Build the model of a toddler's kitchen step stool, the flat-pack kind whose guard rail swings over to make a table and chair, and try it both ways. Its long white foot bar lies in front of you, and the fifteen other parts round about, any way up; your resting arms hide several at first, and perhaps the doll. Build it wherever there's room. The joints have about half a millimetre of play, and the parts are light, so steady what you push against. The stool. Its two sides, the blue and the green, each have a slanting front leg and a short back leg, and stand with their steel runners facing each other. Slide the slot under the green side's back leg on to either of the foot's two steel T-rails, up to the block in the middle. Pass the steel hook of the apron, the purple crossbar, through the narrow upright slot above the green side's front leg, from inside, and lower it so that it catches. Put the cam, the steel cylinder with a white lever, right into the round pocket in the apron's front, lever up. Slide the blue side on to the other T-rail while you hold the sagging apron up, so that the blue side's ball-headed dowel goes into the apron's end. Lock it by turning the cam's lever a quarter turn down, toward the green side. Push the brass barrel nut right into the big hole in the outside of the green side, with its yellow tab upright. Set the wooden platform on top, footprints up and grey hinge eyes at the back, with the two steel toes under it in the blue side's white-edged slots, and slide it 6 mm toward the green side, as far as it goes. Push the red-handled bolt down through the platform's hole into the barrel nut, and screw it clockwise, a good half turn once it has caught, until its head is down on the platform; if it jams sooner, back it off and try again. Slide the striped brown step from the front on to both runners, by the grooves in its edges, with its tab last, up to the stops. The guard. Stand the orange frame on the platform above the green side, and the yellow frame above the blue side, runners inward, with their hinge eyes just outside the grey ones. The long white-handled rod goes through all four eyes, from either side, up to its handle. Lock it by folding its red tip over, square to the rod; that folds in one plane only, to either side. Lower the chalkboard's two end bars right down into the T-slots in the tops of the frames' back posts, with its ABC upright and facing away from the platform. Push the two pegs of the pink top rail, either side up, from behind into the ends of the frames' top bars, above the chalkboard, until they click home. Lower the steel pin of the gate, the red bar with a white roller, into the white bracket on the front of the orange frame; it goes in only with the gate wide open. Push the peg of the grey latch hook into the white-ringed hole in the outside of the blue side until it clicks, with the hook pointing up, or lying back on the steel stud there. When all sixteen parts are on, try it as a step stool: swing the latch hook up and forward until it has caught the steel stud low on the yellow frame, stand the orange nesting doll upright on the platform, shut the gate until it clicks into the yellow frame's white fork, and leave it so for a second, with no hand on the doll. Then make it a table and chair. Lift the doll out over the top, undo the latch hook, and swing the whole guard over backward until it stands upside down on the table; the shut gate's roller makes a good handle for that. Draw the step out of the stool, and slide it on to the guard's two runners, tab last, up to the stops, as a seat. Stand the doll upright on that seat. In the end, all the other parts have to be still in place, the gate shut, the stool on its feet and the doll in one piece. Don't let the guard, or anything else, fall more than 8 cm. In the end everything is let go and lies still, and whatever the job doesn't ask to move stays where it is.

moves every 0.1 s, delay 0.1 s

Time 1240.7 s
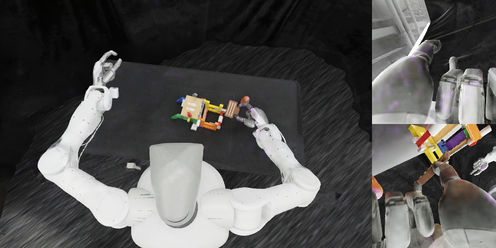C572 R567796363425554537465514407037e607732264 L420726404580485559444518581032e377718283

R501508493
R498506495498500501490
R495507495497500502490
R493508493497499502490
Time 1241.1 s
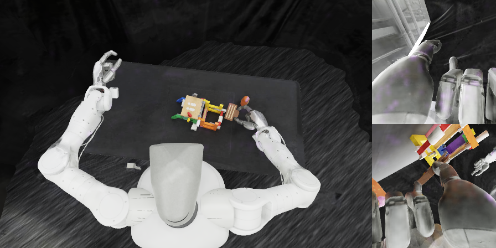C572 R566799360424555535464509407037e608733263 L420726404580485559444518581032e377718283

R494507494
R495506495498500501490
R496505495
R496505495498500501490
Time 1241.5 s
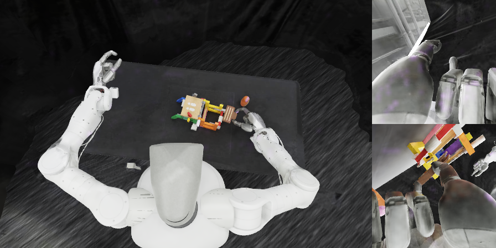C572 R564802358423554533465506407037e607733262 L420726404580485559444518581032e377718283

R496505496
R497504497498500501490e499506495
R497504497e499506495
R497504497
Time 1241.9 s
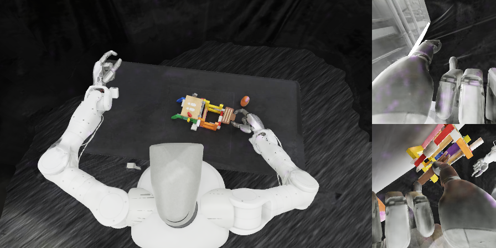C572 R562803357422554531465503407037e607735261 L420726404580485559444518581032e377718283

R497503497499500501490
R498503497
R498503498
R498503498499500500490
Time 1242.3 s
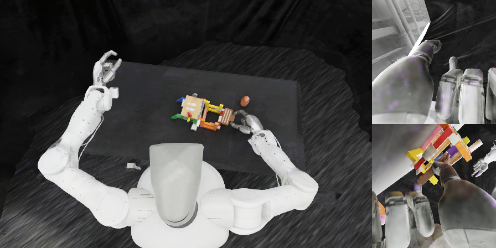C572 R562804356421553531465502407037e607735261 L420726404580485559444518581032e377718283

R498503497
R498503497499499501490
R498503498
R497502498
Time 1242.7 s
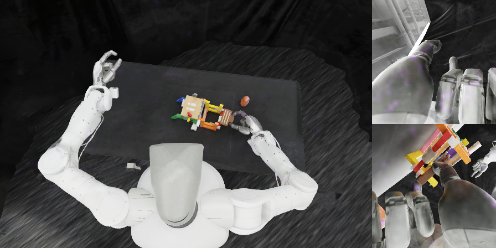C572 R561805355421553530465501406037e607736261 L420726404580485559444518581032e377718283

R497502497499500500490
R498503497
R499503498499500501490e499505495
R499502499e499505495
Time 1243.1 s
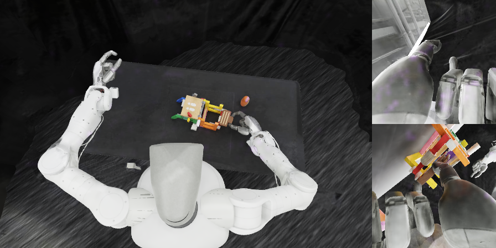C572 R560806354420553529466500406037e606736261 L420726404580485559444518581032e377718283

R499502499
hold
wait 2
R500501499499499500490
R500501499498497501490
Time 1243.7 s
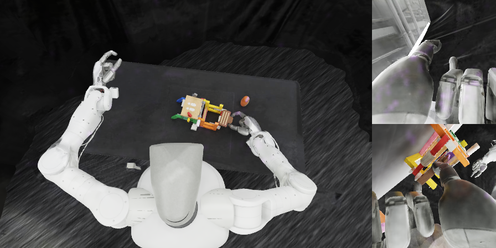C572 R559806354420552529466499406037e606737260 L420726404580485559444518581032e377718283

R499501500498496502490
R499502500498496502490
R499502499499497501490
hold
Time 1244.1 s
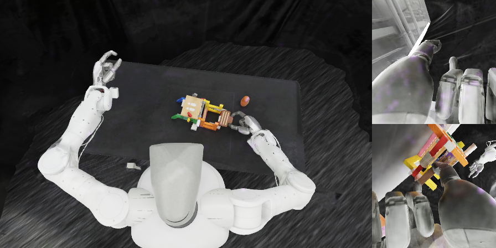C572 R560806354417551524470497405037e605738261 L420726404580485559444518581032e377718283

hold
hold
hold
R499500499500499498490
R499500499501499497490
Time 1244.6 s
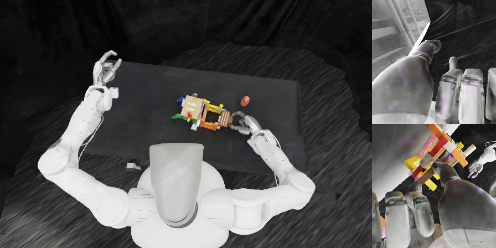C572 R559807354417551523471496404037e605738261 L420726404580485559444518581032e377718283

hold
hold
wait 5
R500500500500500498490
R499499500
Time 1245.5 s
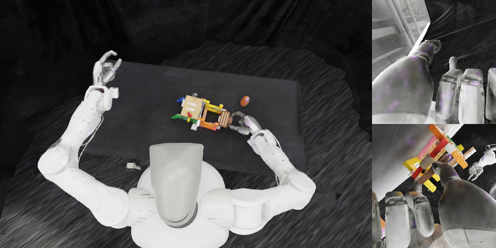C572 R559807354419553523472498404037e605738261 L420726404580485559444518581032e377718283

R498499500
R497500501500500499490
R498500501
R498500500
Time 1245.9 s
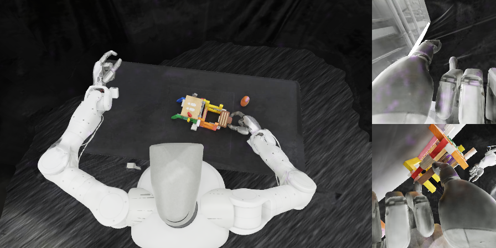C572 R558807354419554523472498404037e606737261 L420726404580485559444518581032e377718283

R497500500
R497500500
R497500501
R496500501
